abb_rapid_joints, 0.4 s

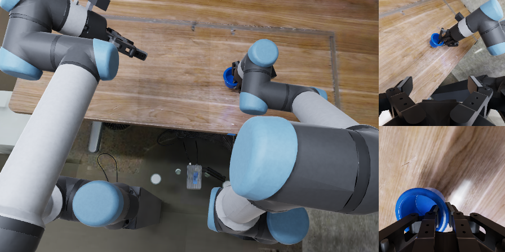R joints -185 -82 132 -149 -84 61, 462 -129 67, 17 8 -98, -89 -41 -18, 9. L joints -184 -106 118 -113 -134 30, 395 185 342, 8 -70 -71, -65 -58 49, 85. Camera -11 17 969, 31 1 -95, 9 -100 1
T_ROB_R: MoveAbsJ [-184.5,-81.7,131.7,-149.3,-84.5,61.0], vmax, fine, tool0;
T_ROB_R: g_MoveTo 9.5;
T_ROB_L: MoveAbsJ [-184.2,-105.6,118.3,-113.4,-133.8,30.4], vmax, fine, tool0;
T_ROB_L: g_MoveTo 84.9;

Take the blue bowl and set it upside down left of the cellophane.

T_ROB_R: MoveAbsJ [-184.5,-83.6,131.0,-147.1,-84.5,61.0], vmax, fine, tool0;
T_ROB_R: g_MoveTo 0.2;
T_ROB_L: MoveAbsJ [-180.8,-103.0,120.8,-118.7,-144.3,31.7], vmax, fine, tool0;
